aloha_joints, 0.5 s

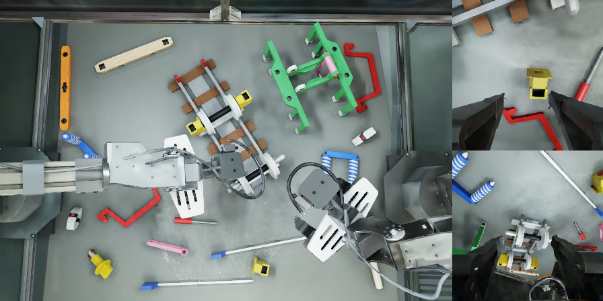R joints 17 -20 38 -24 59 70, -20 -169 153, 25 32 -91, -76 65 2, 67. L joints 5 13 13 -1 64 -10, 30 81 81, 0 0 -100, -97 -23 0, 43. Camera -4 0 845, 13 -1 -99, 1 -100 1
[0.089, 0.220, 0.222, -0.010, 1.119, -0.166, 0.65, 0.296, -0.341, 0.666, -0.419, 1.025, 1.214, 1.00]

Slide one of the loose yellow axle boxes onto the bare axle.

[0.067, 0.217, 0.256, -0.010, 1.090, -0.165, 0.65, 0.296, -0.341, 0.666, -0.419, 1.025, 1.214, 1.00]
